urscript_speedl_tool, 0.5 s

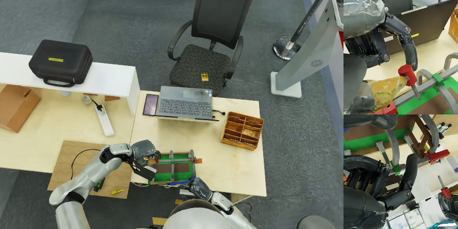R 56 1122 170, -87 48 11, -33 -72 61, 35, tips 26 107 127, 18 148 136, 2 107 74, -19 110 78, -39 109 74. L -60 1053 295, 35 90 -24, -68 7 -73, 13, tips 56 -121 107, 57 -144 129, 28 -105 68, 7 -114 72, -12 -119 68. Camera 1320, 1 89 46, 100 -1 0

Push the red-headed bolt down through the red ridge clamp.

speedl(in_tool([0.000, 0.000, 0.000, 0.00, 0.00, 0.00]), a=5) # right
rq_move(143) # right
set_thumb([0.000, 0.000, 0.000]) # right
set_index([0.000, 0.000, 0.000]) # right
set_middle([0.000, 0.000, 0.000]) # right
set_ring([0.000, 0.000, 0.000]) # right
set_little([0.000, 0.000, 0.000]) # right
speedl(in_tool([-0.065, 0.010, 0.003, 0.23, -0.52, 0.09]), a=5) # left
rq_move(255) # left
set_thumb([0.000, 0.000, 0.000]) # left
set_index([0.000, 0.000, 0.000]) # left
set_middle([0.000, 0.000, 0.000]) # left
set_ring([0.000, 0.000, 0.000]) # left
set_little([0.000, 0.000, 0.000]) # left
